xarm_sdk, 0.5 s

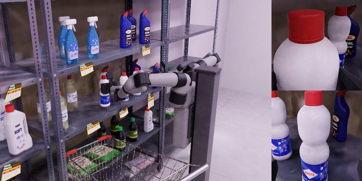R 448 -285 150, 78 62 -1, 62 -78 -1, 89. L 569 132 172, 86 -50 -1, -50 -86 1, 58. Base. Camera -614 1554 802, 52 -79 -34, -84 -55 0
right.set_servo_cartesian([448.0, -284.9, 149.6, -139.4, -89.4, -2.1])
right.set_gripper_position(842)
left.set_servo_cartesian([568.7, 131.6, 172.1, 120.2, -89.2, 29.5])
left.set_gripper_position(550)
base.move(0.0, 0.0, 0.0)

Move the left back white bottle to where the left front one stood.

right.set_servo_cartesian([448.0, -285.0, 149.5, -140.6, -89.4, -1.0])
right.set_gripper_position(850)
left.set_servo_cartesian([545.8, 139.4, 166.8, 148.1, -89.5, 1.2])
left.set_gripper_position(168)
